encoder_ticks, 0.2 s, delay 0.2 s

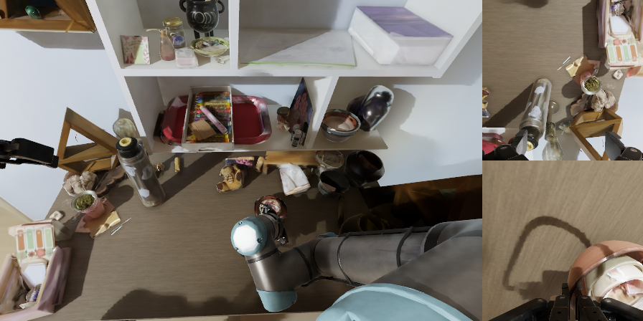R joints 110 -74 142 -178 -124 85, 412 -169 45, 46 -43 -78, 87 41 29, 7. L joints 73 -126 112 -102 -82 -15, 374 369 423, 45 0 -89, 0 100 1, 87. Camera 81 -3 765, 64 -5 -76, -5 -100 3
3301,1212,3664,19,641,3011,7,2879,620,3319,886,1111,1881,87

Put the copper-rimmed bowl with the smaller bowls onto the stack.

3245,993,3647,204,674,2917,0,2879,620,3319,886,1111,1881,88
